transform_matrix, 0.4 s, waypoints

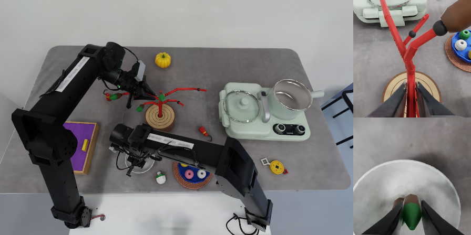R 204 111 53, 7 14 -99, 90 -43 1, 20. L 386 66 197, -9 -76 -64, -99 11 0, 8. Camera 0 6 770, 46 -4 -89, -1 -100 4
right matrix: 0.421 0.904 0.075 0.204 0.894 -0.427 0.137 0.111 0.156 0.009 -0.988 0.053; gripper: 0.020
left matrix: -0.068 -0.994 -0.088 0.386 -0.636 0.111 -0.763 0.066 0.769 0.004 -0.640 0.197; gripper: 0.008

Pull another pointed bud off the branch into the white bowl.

right matrix: 0.422 0.904 0.074 0.205 0.894 -0.428 0.135 0.111 0.153 0.009 -0.988 0.052; gripper: 0.034
left matrix: -0.063 -0.994 -0.088 0.385 -0.662 0.107 -0.742 0.068 0.747 0.012 -0.665 0.189; gripper: 0.000
